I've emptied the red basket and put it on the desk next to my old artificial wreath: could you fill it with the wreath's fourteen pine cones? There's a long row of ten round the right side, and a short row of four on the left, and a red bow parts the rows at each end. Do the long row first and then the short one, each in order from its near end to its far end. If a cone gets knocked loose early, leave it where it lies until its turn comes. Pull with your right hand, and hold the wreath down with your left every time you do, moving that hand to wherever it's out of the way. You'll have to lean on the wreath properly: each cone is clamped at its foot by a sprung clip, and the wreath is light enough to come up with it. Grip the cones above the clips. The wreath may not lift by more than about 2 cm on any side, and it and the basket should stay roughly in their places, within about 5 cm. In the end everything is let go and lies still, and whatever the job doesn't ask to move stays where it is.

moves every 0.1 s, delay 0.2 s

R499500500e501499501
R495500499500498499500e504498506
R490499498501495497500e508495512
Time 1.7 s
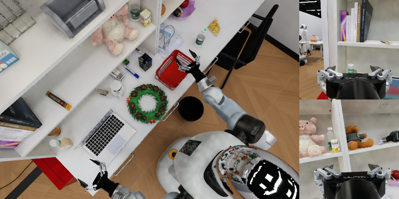C574 R543728384450495586585513550101e650751262 L419732230413514547548501588102e547738131

R485500496502493496500e512492519
R482501495502491495500e515489525
R477503493502489493500e518485531
R474503491502487491500e519481537
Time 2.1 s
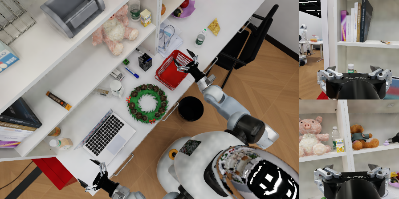C574 R538728382444496582582509557101e654748268 L419732230413514547548501588102e547738131

R471505488502485490500e519477541
R471506486503484489500e519472545
R471508485503484488500e517466549
R471511482503483487500e514461552
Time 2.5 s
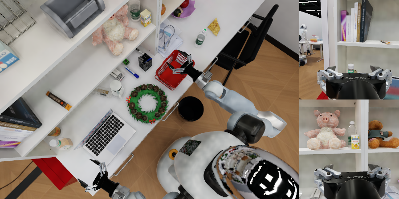C574 R527729378428501570570498572101e661740283 L419732230413514547548501588102e547738131

R471514478503481485500e511456554
R473518476502481484500e506452555
R475518475503481483500e500447555
R478520473503481482500e494443554
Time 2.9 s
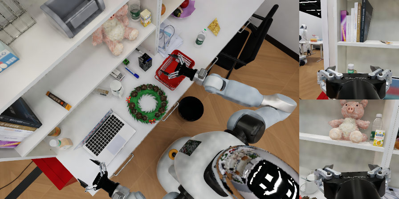C574 R515733369414514550548484587101e666724304 L419732230413514547548501588102e547738131

R482523472502481482500e488440552
R486525472502481481500e481437549
R490526472502482480500e474435546
R494526472503482479500e467434541
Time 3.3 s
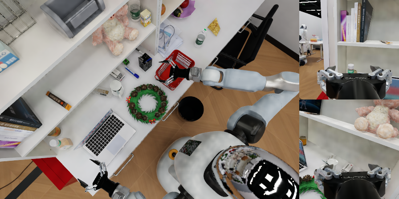C574 R506741357410534526517473595101e663701325 L419732230413514547548501588102e547738131

R498527473503483479500e461435535
R500524475503484480500e455436530
R505523476503485479500e452438523
R508522478503486479500e448442517
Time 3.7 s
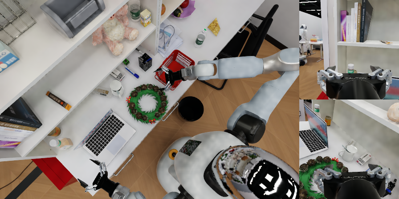C574 R504752345419559505485470594101e649675341 L419732230413514547548501588102e547738131

R509520480503487480500e446446511
R511519481503488481500e444450506
R512518482503489482500e444455501
R513517484503490482500e444460496
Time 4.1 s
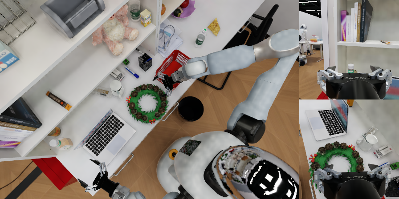C574 R507760336439579494459475588101e628652347 L419732230413514547548501588102e547738131

R513515487503491483500e446465493
R512512488504492485500e450470490
R512510489504493486500e454475488
R512508489503493487500e458479487
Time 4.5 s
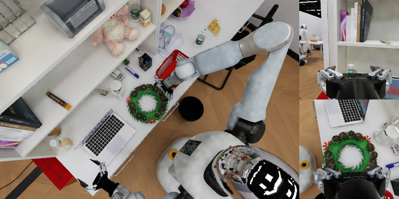C574 R512767329461592490442484580101e607637345 L419732230413514547548501588102e547738131

R509506492503495489500e464483487
R507505494502496491500e470487488
R506504495502496493500e476490490
R504503497501498495500e483493492
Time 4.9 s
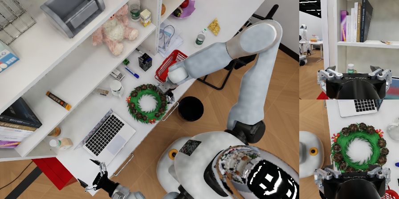C574 R517770325478597491434492574101e591628340 L419732230413514547548501588102e547738131

R503502497501499497500e490496495
R502501500e496498498
hold
hold
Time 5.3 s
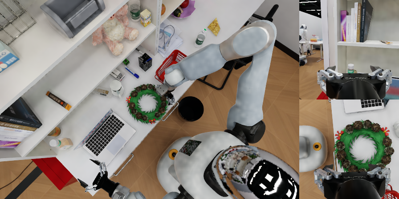C574 R518771323484598492431495572101e585626338 L419732230413514547548501588102e547738131

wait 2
L500502506499501500500
L500504512498502499500
L500509529497506498487
L500512541495509497487
L503516552493511496477
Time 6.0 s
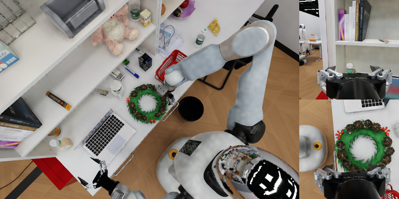C574 R518771323485599493431495572101e584626338 L419733234414516549550502586100e543739132

L506519559493512495484
L512522561492514495476e433505506
L516524559492514495484e432498506
L522526555491514496475
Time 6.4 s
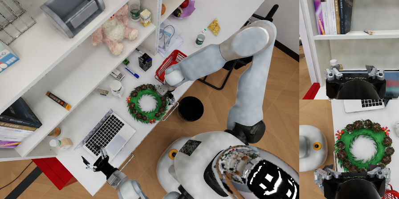C574 R518771323485599493431495572101e584626337 L421740254424526560563507577075e523745134

L526528553491514495483
L532529549491515495475e450497517
L536528546491515495483e450493517
L541530540490514495475
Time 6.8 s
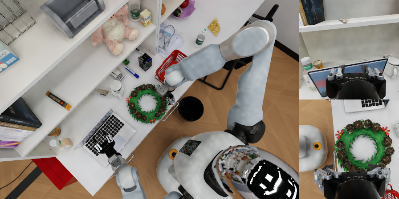C574 R518771323485599493431495572101e584626337 L430750276439539569578510562047e500746140

L545530537491514495483
L549530532491514495480e454483518
L550531527491513496487e452479520
L553530522491513496484
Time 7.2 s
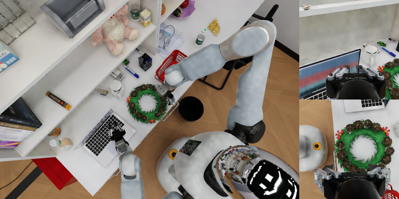C574 R518771323485599493431495572101e584626337 L447761292457552574589511544019e484744148

L556531519491513496490
L556528516492513496500
L558528513492513496500e472491531
L559527509492512496500e476494532
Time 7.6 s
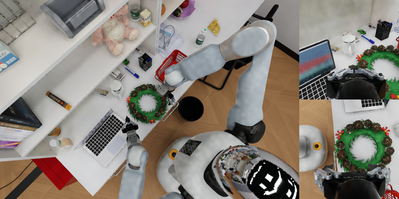C574 R518771323485599493431495572101e584626337 L468773301474563573596509526000e469739157

L560527507493511496500
L554523504494510497500
L548521502494509497500e488500530
L532514501496506498500e488495524
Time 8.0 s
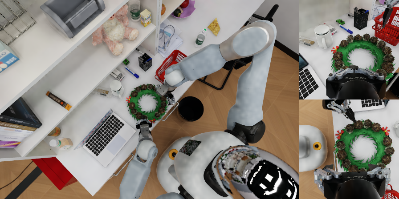C574 R518771323485599493431495572101e584626337 L491783304489571569599506510000e461738169

L520510501497504499500
L509505500
L503502500e497498505
Le496496502
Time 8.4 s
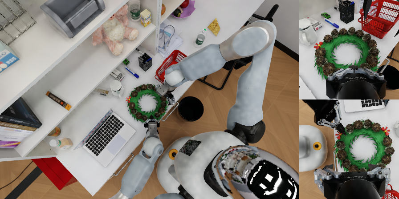C574 R518771323485599493431495572101e584626337 L503788305496575566600503502000e458737177

hold
hold
hold
hold
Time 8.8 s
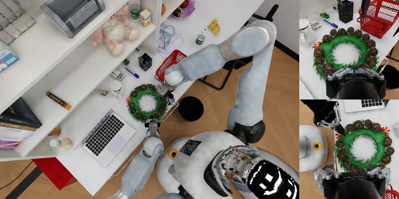C574 R518771323485599493431495572101e584626338 L503788305497575566600503501000e457737178

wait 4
R497505493499500501488 L500508503
R495509486498500502488 L499516506
R493516473497500502468 L499522508e493495512
R490520466496501503475 L500525508e491493515
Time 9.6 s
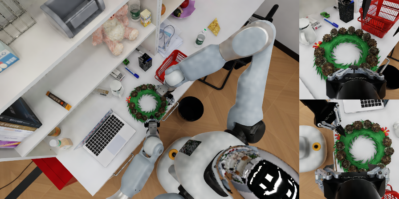C574 R518772322484598493432494573096e583627338 L503790306496575566600503502000e457737178

R491524463496500503465 L499519505
R491525465496500503478 L501513501
R494522472497500501486 L501508501e492491508
R496518480 L503508500e490489510
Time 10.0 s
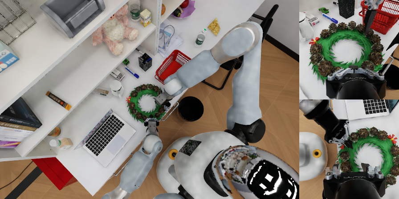C574 R514780311479597489433494574058e577633342 L502798308496575566600503502000e455735182

R497509489 L501508500
R498503496 L502509499
R498500499 L502507499
L501506497e497496504
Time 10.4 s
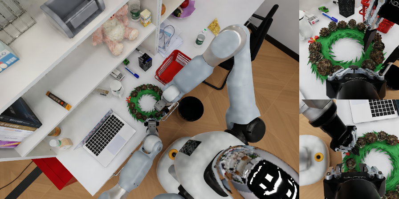C574 R512786304479597487433495574050e571638344 L502800308496575566600503502000e452732184

L501506497e497496504
L501506497
L502506497
L501506497
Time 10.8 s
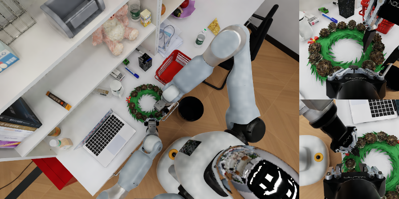C574 R512786304479597487433495574050e571638344 L502800309496574567600503502000e452731185

L501506496
L501506496
L502506497
L502506497
L501506496
L501506496
L501506496
R500506501 L501505497
R500512501 L501503497
R500517500 L502505496
R501520500 L502506495e494492505
R502519500500499500495 L502508495e493490506
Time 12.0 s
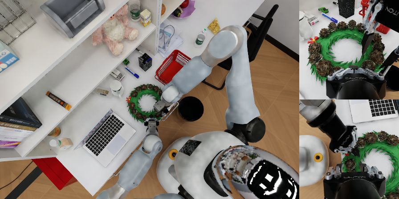C574 R512788304478597487433495574050e569641344 L502800309496574567600503502000e451731185

R502517501500499500495 L502509494
R501510501500500500469 L502509494
R501504501500500500472 L501509494
R500500500500500500480 L501509494
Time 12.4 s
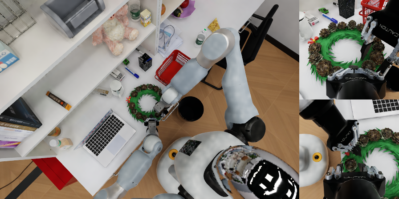C574 R512795304478597487433495574042e566646346 L502800309496574567600503502000e450729187

R500500500499500500488 L502509494
R500500500499500500488 L502509494
R500500500500500501488 L501509494
R500493500 L501509494
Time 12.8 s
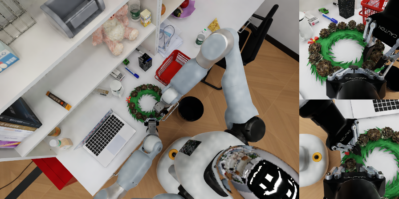C574 R512796305478597487433495574030e566646346 L502800309496574567600503502000e450729187

R500487500 L502509494
R500481500 L502509494
R500478500 L501509494e496493505
R501467504 L501506495e494492507
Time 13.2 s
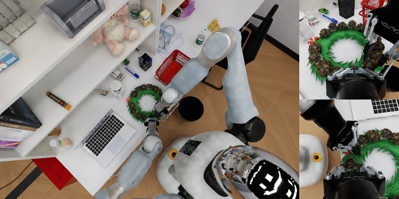C574 R512793305478597487433494574030e568643345 L502800309496574568600503502000e450729187

R501457508 L501504496
R504463532504499502490 L501502497
R508474553507498504490 L501500498
R511481563508499504490 L502500498
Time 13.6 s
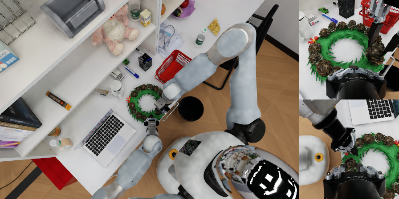C574 R513779307478597487432494573030e577634342 L502800309497574567600503502000e448726189

R511482564508500505490 L502500499e496494506
R511486564507499505490 L502500499e496493506
R512489564507499504490 L502501499
R512493566507500503490 L502500499
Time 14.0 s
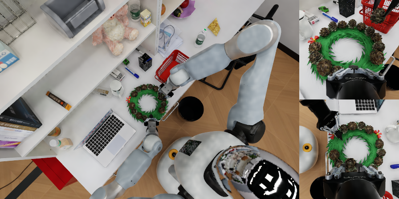C574 R516772331472596497430482569030e591628340 L502800308496575566600503502000e448725190

R512496566506500503490 L502500499
R513500566506500503490 L502500500
R513501566506500503490
R510502549504500502490 Le497494505
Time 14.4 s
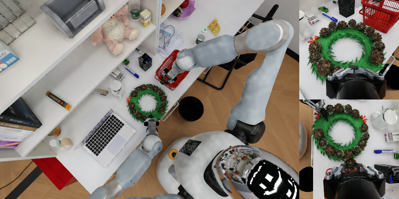C574 R521769356467594505429472565030e599628341 L502800308496575566600503502000e447724190

R508502535503500501490 Le496494505
R504502516
R503501506
hold
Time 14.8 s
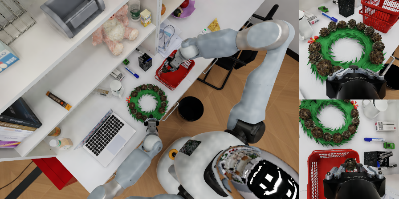C574 R524770373464593510430466563030e602631342 L502800308496575566600503502000e446723191

hold
hold
R502513500499501500490
R502524499499502500490
R502547498
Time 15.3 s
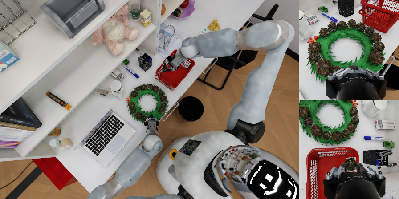C574 R524771374464593510430466563030e601633343 L502800308497575566600503502000e446723192

R500562499
R503562498
R501551498
R498535500
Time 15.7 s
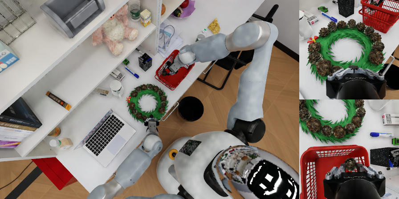C574 R525789374464593510431466564030e595642350 L502800308497575566600503502000e446723192

R499526500
R498512501501500501514
R498504500501500500508
R498500499500500500506
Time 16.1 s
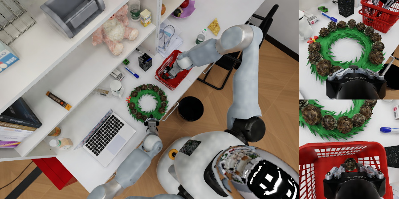C574 R525803374464593510431467564031e590652354 L502800308497575566600503502000e446723192

hold
hold
hold
hold
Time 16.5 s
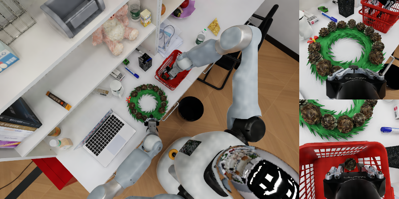C574 R525803374464593510431466564038e590652354 L502800308497575566600503502000e446723192

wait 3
R500488500
R500476500500499499500
R500453502
R501438502500499498500
R498434491500497497500
R497439480500496496500
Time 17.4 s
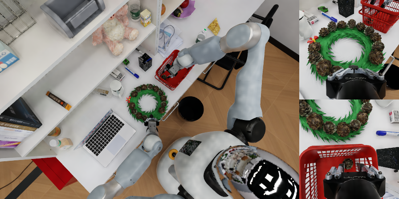C574 R525791373466594508430468564038e593644351 L502800308497575566600503502000e446723192

R496464456499495495509
R495485440498494494509
R495500427497492492515
R494502429498492492510
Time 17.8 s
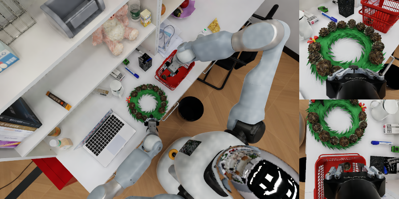C574 R523772362471596506425474560042e596629341 L502800308497575566600503502000e446723192

R494507429497492492508
R495512429497492492500
R495521434497492492500
R496527438497491492500
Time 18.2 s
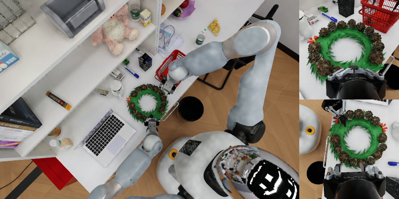C574 R521773334482598500417485553055e584626337 L502800308497575566600503502000e446723192

R498529458498494494500
R499526475499497497500
R500515492
R500505498e500507505
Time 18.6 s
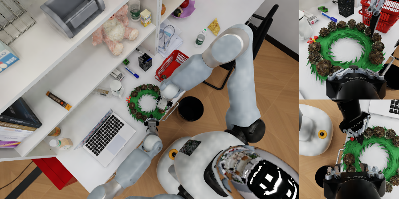C574 R520783313491600495411495546056e568630336 L502800308497575566600503502000e446723192

R499500502e504503504
hold
hold
hold
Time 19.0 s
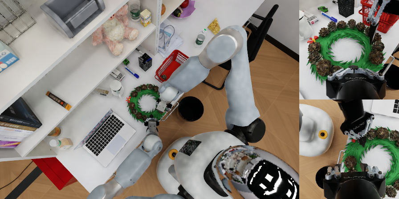C574 R520786312492600495411495546056e565634338 L502800308497575566600503502000e446723192

R500506501 L500502499
R500512500 L500503498
R500518500 L500505498
R500520501 L500506497
R501519501500500500495e496519510 L499508496
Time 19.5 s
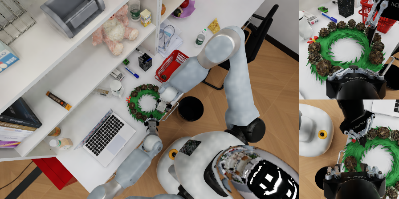C574 R520789312492600495411495546056e564636339 L502800308497575566600503501000e446723192

R501517501500500500495e498518510 L499509495
R500509499500500500463 L499509495
R499503500500500500465 L499509495
R498500500500500500475 L499509495
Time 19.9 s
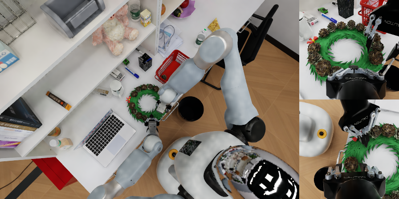C574 R520796312492600495411495546048e562642342 L503800309497574567600503501000e446723191

R499500500500500500483 L499509495
R499500500500500501483 L499508495
R499500500500500501483 L499508495
R499492500 L499509495
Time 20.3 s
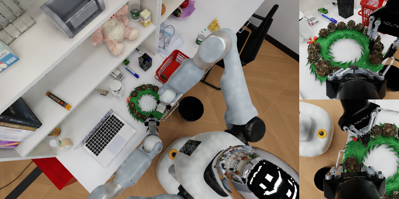C574 R520796312492600495411495546036e562642342 L503800309497574567600503501000e446723191

R499485500 L499509495
R499477500 L499509495
R500474500 L499509494
R504462510499501498490 L499506495
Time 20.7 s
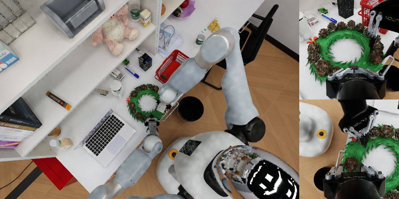C574 R520792312492600495411495545036e564639341 L503800309497574567600503501000e446723191

R508452521498503496490 L499504497
R513458544497506495490 L499502498
R519468559495508492490 L499500498
R523481570495509491490 L499500498
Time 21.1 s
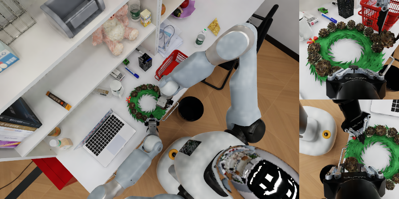C574 R523777317496600492412501547036e573630338 L503800309497574567600503501000e446723192

R521488573496508492490
R525497571496508492490 Le498495503
R525502571496508493490 Le497495503
R520503556497506495490
